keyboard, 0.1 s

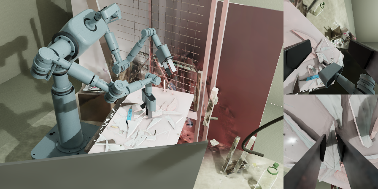R 49 1265 1601, 3 100 1, -37 0 93, 25. L 201 1023 1770, 43 70 -57, 22 -69 -69, 88. Camera 1290, 0 56 83, 100 0 0

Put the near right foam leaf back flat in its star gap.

R> d1 f1 x3 L> x1
